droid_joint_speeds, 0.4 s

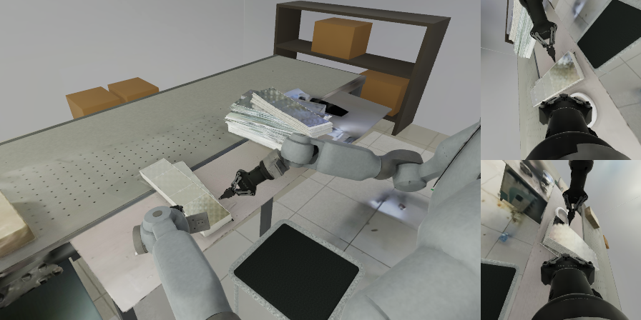R joints -32 81 -14 84 -44 -14 -48, 611 129 38, 55 59 -59, 68 10 73, 0. L joints 29 -26 21 -84 16 -19 32, 624 273 41, 57 -51 -64, -58 30 -76, 0. Camera 67 611 688, 57 -60 -57, -73 -69 0

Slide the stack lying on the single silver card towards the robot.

[0.06, 0.05, -0.15, -0.15, 0.07, -0.05, 0.16, 1.00, 0.03, -0.08, 0.03, -0.03, 0.07, 0.10, -0.04, 1.00]
